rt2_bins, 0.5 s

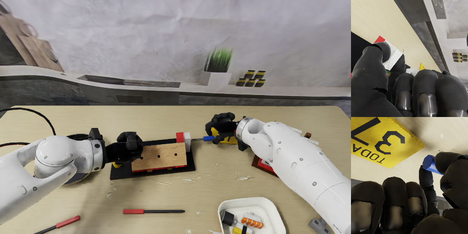R 608 -141 41, -14 46 -88, -98 -16 7, 14, tips -32 -151 183, -18 -169 182, -26 -129 97, -21 -133 86, 2 -125 79. L 549 136 109, 81 10 -58, 12 -99 -1, 10, tips -27 138 198, -10 152 189, -20 121 110, -9 124 99, -1 121 84. Camera 163 -12 615, 70 1 -72, 0 -100 -1

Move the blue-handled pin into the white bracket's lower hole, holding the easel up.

0 127 137 129 126 126 132 255 128 128 128 128 128 128 128 128 128 128 128 128 128 128 128 128 128 128 128 128 128 255 128 128 128 128 128 128 128 128 128 128 128 128 128 128 128
